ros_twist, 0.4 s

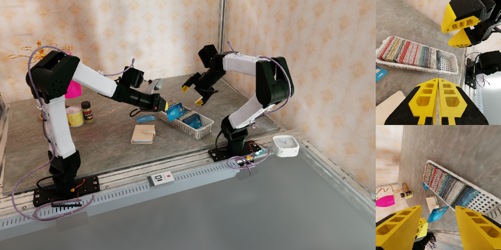R 230 -214 145, 51 38 -77, -51 -59 -63, 59. L 204 -92 129, 13 -85 -51, -84 -37 39, 0. Camera -795 183 694, 79 -29 -53, -35 -94 0

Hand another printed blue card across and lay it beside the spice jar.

right_twist: {linear: {x: -0.001, y: 0.001, z: 0.000}, angular: {x: -0.65, y: -0.49, z: 1.00}}
right_gripper: {position: 0.056}
left_twist: {linear: {x: 0.034, y: 0.105, z: 0.019}, angular: {x: 0.03, y: -0.25, z: -0.35}}
left_gripper: {position: 0.000}
